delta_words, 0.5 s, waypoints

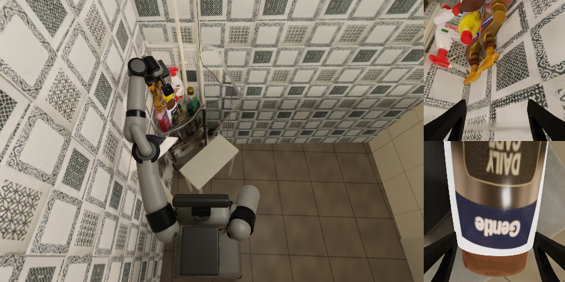R 116 1686 240, -7 100 7, 69 0 72, 75. L -261 739 711, -30 86 40, -78 2 -62, 59. Camera 1229, 0 88 47, 100 0 0

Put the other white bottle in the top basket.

R right 4 near 28 cw 7 close 38 L right 0 tipaway 0 open 1
